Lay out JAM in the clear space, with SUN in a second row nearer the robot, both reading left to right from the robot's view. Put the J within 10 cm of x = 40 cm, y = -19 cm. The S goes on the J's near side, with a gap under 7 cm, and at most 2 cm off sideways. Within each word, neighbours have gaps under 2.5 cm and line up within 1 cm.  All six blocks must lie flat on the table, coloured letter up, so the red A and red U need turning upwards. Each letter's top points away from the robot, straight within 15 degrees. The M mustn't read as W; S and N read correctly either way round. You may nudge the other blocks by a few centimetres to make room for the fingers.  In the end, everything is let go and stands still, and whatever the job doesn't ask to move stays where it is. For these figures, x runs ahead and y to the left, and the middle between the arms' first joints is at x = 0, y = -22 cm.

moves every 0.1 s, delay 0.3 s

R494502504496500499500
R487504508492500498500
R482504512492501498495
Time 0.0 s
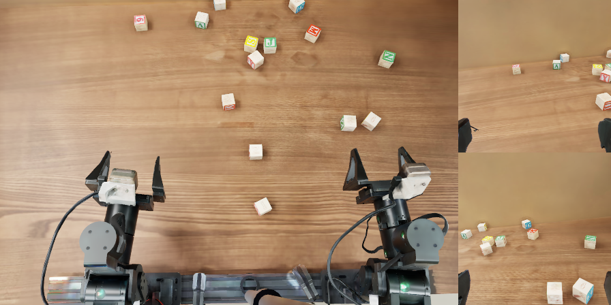C572 R572677312491503600599512508095 L453679309508508599599507491095

R484495514497504497495
R487491515501506497495
R489494516501507498500
R487496517500507498495
R484499518499506498500
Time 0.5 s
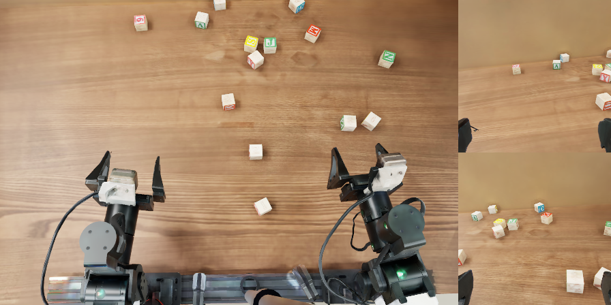C572 R562682315485514598598511514090 L453679309508508599599507491095

R480499520496505498495
R476498523495505499500
R472496525495504499493
R469495526495504500494
R475495522496503501500
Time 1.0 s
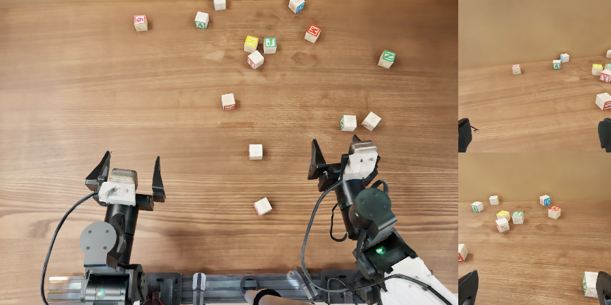C572 R552686321486520597599506513082 L453679309508508599599507491095

R473493523497503502494
R470497523495502501494
R467499524493502500500
R466499525494502501494
R464498526494502501494
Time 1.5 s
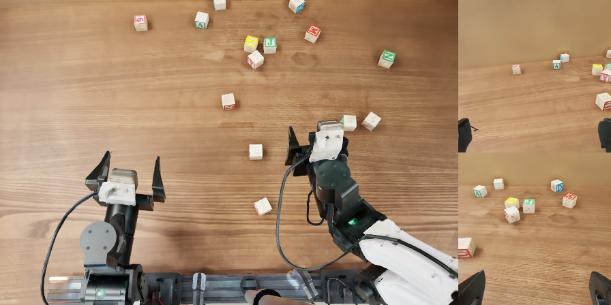C572 R540690329487532594599503512072 L453679309508508599599507491095

R465500524494501501500
R464500524494501501500
R463500525494501501500
R463501525494501501500
R463503525494500501500
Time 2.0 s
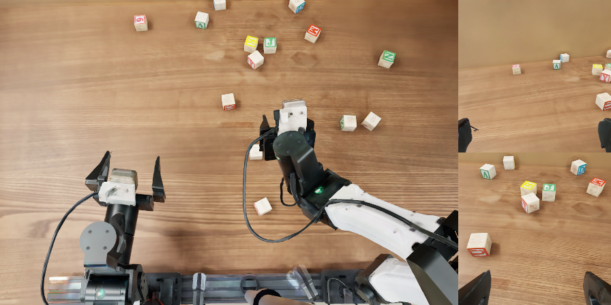C572 R526694337488545588599501513066 L453679309508508599599507491095

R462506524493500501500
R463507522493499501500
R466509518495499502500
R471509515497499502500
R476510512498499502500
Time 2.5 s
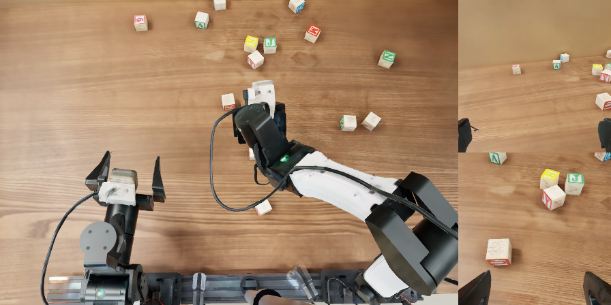C572 R513699346490557582599498514066 L453679309508508599599507491095

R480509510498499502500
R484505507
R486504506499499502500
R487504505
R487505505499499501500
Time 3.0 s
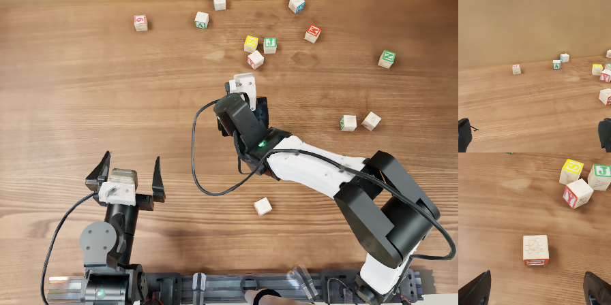C572 R505704351490561579599499514066 L453679309508508599599507491095

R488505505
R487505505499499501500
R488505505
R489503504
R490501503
